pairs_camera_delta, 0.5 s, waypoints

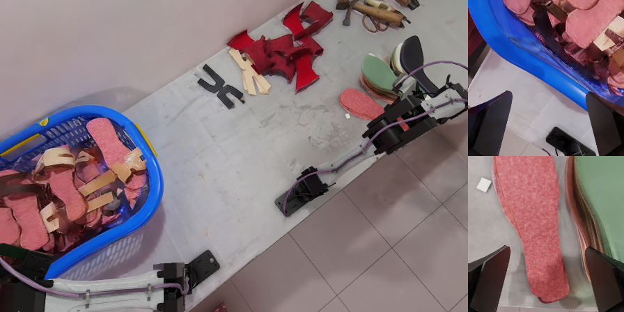R 535 -163 1101, -44 -35 83, 70 -71 7, 87. L -451 268 702, -61 3 79, 33 -90 29, 87. Camera 1074, 0 -31 -95

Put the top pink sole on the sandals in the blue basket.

R: position x=-7 y=+2 z=+1 rotation rx=+0.4 ry=-3.1 rz=+1.1 | L: position x=+2 y=-4 z=-5 rotation rx=+0.6 ry=-1.4 rz=+1.0
